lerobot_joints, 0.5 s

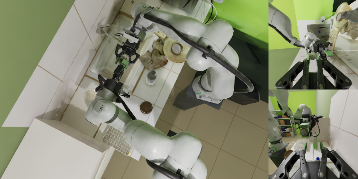R joints 26 17 -39 -128 86 76 -142, 502 -71 303, 1 100 -4, 100 -1 0, 57. L joints 13 3 -21 -132 -91 97 -133, 479 -72 368, -3 -100 -7, 1 7 -100, 27. Camera 283 209 1526, 8 -15 -99, -90 -45 0
{"right_j1.pos": 25.9, "right_j2.pos": 17.2, "right_j3.pos": -38.9, "right_j4.pos": -128.5, "right_j5.pos": 86.1, "right_j6.pos": 76.4, "right_j7.pos": -141.7, "right_grip.pos": 62, "left_j1.pos": 13.3, "left_j2.pos": 2.6, "left_j3.pos": -21.0, "left_j4.pos": -132.2, "left_j5.pos": -91.0, "left_j6.pos": 97.4, "left_j7.pos": -133.2, "left_grip.pos": 30}

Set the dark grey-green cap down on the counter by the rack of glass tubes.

{"right_j1.pos": 17.7, "right_j2.pos": 10.8, "right_j3.pos": -41.4, "right_j4.pos": -126.2, "right_j5.pos": 77.7, "right_j6.pos": 68.4, "right_j7.pos": -136.1, "right_grip.pos": 63, "left_j1.pos": 13.0, "left_j2.pos": 2.4, "left_j3.pos": -21.3, "left_j4.pos": -133.3, "left_j5.pos": -95.4, "left_j6.pos": 96.3, "left_j7.pos": -132.3, "left_grip.pos": 0}
